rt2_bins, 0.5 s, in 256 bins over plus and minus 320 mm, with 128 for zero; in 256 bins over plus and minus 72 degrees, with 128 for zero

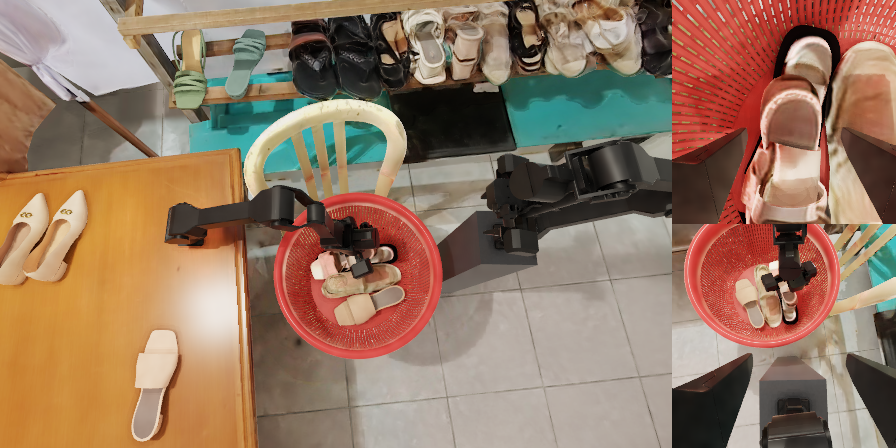R -3 -276 202, 1 41 -91, 100 -3 0, 71. L 10 -44 -237, 4 -37 -93, -94 -32 9, 73. Camera -229 16 921, 27 2 -96, 1 -100 -1

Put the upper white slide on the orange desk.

0 128 128 128 128 128 128 45 129 124 119 128 128 128 39
